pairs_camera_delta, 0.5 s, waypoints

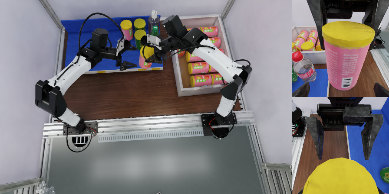R 7 -202 836, -78 20 59, -2 -95 30, 69. L -54 -197 870, 95 9 29, 1 94 -33, 92. Camera 1031, -1 -32 -95

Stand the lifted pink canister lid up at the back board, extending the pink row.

R: position x=+0 y=+0 z=+0 rotation rx=-0.1 ry=-0.1 rz=+0.0 grip=-11 | L: position x=+40 y=+9 z=+8 rotation rx=+2.1 ry=+1.6 rz=-0.1 grip=+1
